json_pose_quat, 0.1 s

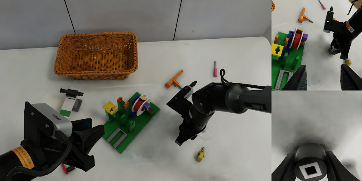R 233 -178 19, 0 0 -100, 68 -73 0, 31. L 170 91 264, 55 -69 -46, -57 -72 39, 35. Camera -1 15 684, 52 -4 -85, -9 -100 0
{"right": {"position": [0.233, -0.178, 0.019], "rotation": [0.000, -0.931, -0.366, 0.000], "gripper": 0.031}, "left": {"position": [0.170, 0.091, 0.264], "rotation": [0.323, 0.835, -0.187, 0.404], "gripper": 0.035}}

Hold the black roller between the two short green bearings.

{"right": {"position": [0.227, -0.174, 0.042], "rotation": [0.019, -0.935, -0.355, 0.009], "gripper": 0.000}, "left": {"position": [0.171, 0.063, 0.244], "rotation": [0.323, 0.829, -0.228, 0.395], "gripper": 0.052}}
